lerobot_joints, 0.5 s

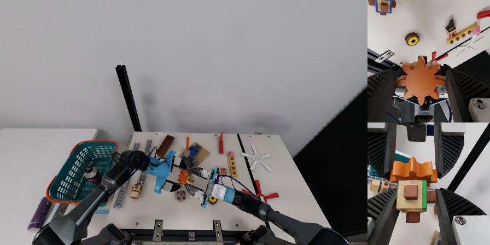R joints 28 69 -16 -47 -56 4, 201 -4 213, 39 92 -2, 84 -35 42, 43. L joints -31 71 -67 -33 65 -84, 197 31 234, 12 -65 -75, 85 -32 41, 60. Camera -87 36 853, 70 -2 -71, 1 -100 3
{"right_j1.pos": 28.3, "right_j2.pos": 68.5, "right_j3.pos": -16.4, "right_j4.pos": -46.9, "right_j5.pos": -56.4, "right_j6.pos": 4.0, "right_grip.pos": 45, "left_j1.pos": -31.0, "left_j2.pos": 71.2, "left_j3.pos": -67.1, "left_j4.pos": -33.1, "left_j5.pos": 65.4, "left_j6.pos": -84.0, "left_grip.pos": 63}

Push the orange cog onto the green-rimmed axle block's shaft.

{"right_j1.pos": 28.1, "right_j2.pos": 68.5, "right_j3.pos": -16.4, "right_j4.pos": -46.9, "right_j5.pos": -57.7, "right_j6.pos": 3.8, "right_grip.pos": 0, "left_j1.pos": -31.2, "left_j2.pos": 71.5, "left_j3.pos": -67.5, "left_j4.pos": -32.4, "left_j5.pos": 65.5, "left_j6.pos": -84.5, "left_grip.pos": 80}
